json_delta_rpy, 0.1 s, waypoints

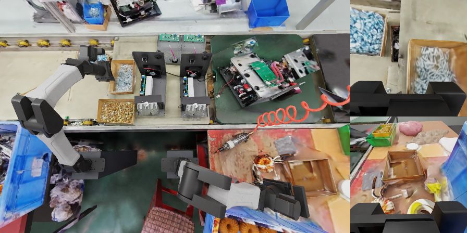R -89 -667 163, 1 -84 -55, -100 0 -1, 37. L 477 147 105, 42 -10 -90, 3 -99 12, 26. Camera 82 -227 853, 23 0 -97, -1 -100 0

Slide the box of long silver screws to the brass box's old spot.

{"right": {"position": {"x": 0.2, "y": 0.0, "z": 0.0}, "rotation": {"roll": -0.1, "pitch": 0.0, "yaw": 1.0}}, "left": {"position": {"x": 2.4, "y": 33.2, "z": 46.7}, "rotation": {"roll": -0.7, "pitch": -3.6, "yaw": 4.5}, "grip": 0.35}}
